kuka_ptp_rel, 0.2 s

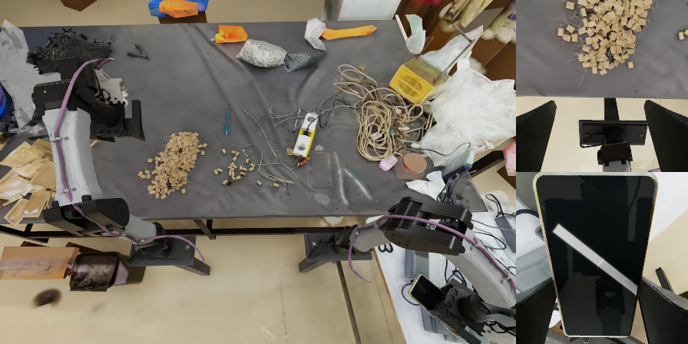R joints -128 95 69 -52 1 6, -189 -548 96, -14 -15 -98, -71 70 0, 76. L joints 11 86 110 -88 4 9, 274 356 312, 43 1 -90, 2 -100 0, 87. Camera -157 -26 897, 46 -1 -89, -3 -100 -1

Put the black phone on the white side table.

R: PTP_REL {A1 -3.49, A2 3.79, A3 4.01, A4 -0.12, A5 0.49, A6 1.87}
R: GRIP(33.8)
